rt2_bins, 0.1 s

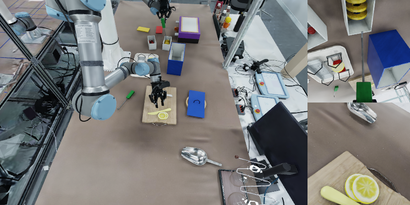R 425 -510 70, 20 -63 -75, -77 -57 27, 50. L 416 236 263, 3 -81 -59, 96 -14 24, 26. Camera 419 -1121 994, -3 57 -82, 100 7 1

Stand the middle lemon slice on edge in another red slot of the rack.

0 128 127 127 123 116 127 110 128 128 128 128 128 128 255
